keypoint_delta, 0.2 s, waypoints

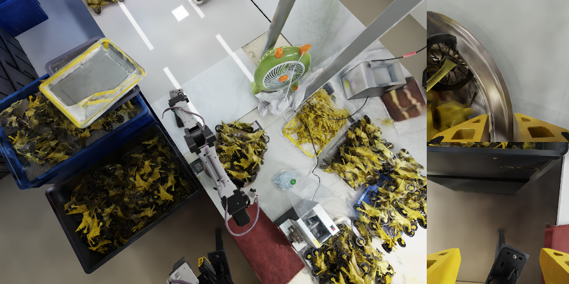R -68 706 -294, -25 91 32, 78 0 63, 63. L 101 909 -28, 22 94 27, -30 33 -90, 18. Camera 955, 0 98 18, 100 0 0

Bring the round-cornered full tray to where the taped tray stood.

R499501500498501498506500503 L506517496527485528522493491
